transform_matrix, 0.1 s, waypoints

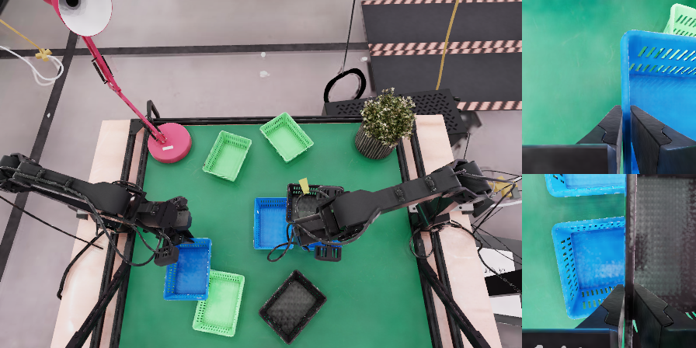R -42 -134 144, 22 9 -97, 97 -8 21, 5. L -76 221 121, -19 -52 -84, -98 0 22, 5. Camera -265 2 1005, 40 3 -92, 0 -100 -3
right matrix: 0.056 0.974 0.219 -0.042 0.993 -0.078 0.090 -0.134 0.105 0.212 -0.972 0.144; gripper: 0.005
left matrix: 0.108 -0.976 -0.188 -0.076 -0.857 0.005 -0.515 0.221 0.504 0.217 -0.836 0.121; gripper: 0.005

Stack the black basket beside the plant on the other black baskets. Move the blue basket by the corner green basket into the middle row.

right matrix: -0.011 0.977 0.212 -0.060 0.994 -0.012 0.106 -0.132 0.106 0.212 -0.972 0.144; gripper: 0.000
left matrix: 0.094 -0.979 -0.182 -0.065 -0.856 0.014 -0.516 0.216 0.508 0.204 -0.837 0.121; gripper: 0.000
